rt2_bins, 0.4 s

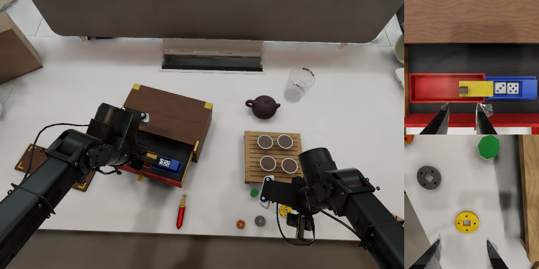R 290 -231 62, 3 9 -100, 97 -23 0, 45. L 394 177 133, 37 -10 -92, -26 -97 0, 26. Camera 154 -3 750, 44 2 -90, 5 -100 0

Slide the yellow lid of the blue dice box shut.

0 128 126 127 128 128 128 123 129 128 128 128 128 128 183
